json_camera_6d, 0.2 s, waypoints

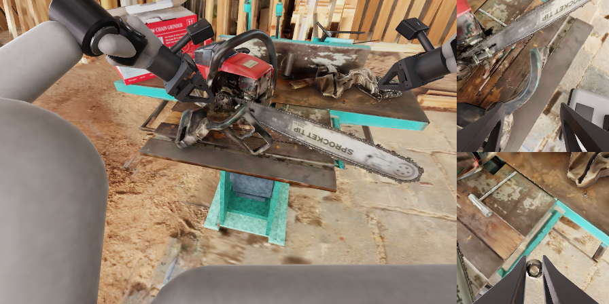R 390 -170 561, -27 8 96, 91 -31 28, 15. L -49 -134 502, 67 33 66, 32 67 -66, 53. Base. Camera 496, -1 -70 -71
{"right": {"position": [0.390, -0.170, 0.561], "rotation": [-0.322, -0.947, -0.013, 0.907, -0.312, 0.282], "gripper": 0.015}, "left": {"position": [-0.049, -0.134, 0.502], "rotation": [0.663, -0.662, -0.349, 0.324, 0.674, -0.664], "gripper": 0.053}, "base": [0.000, 0.000, 0.000]}

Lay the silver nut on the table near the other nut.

{"right": {"position": [0.389, -0.170, 0.561], "rotation": [-0.321, -0.947, -0.012, 0.907, -0.311, 0.282], "gripper": 0.009}, "left": {"position": [-0.049, -0.134, 0.502], "rotation": [0.664, -0.662, -0.349, 0.324, 0.675, -0.663], "gripper": 0.054}, "base": [0.008, -0.006, 0.006]}
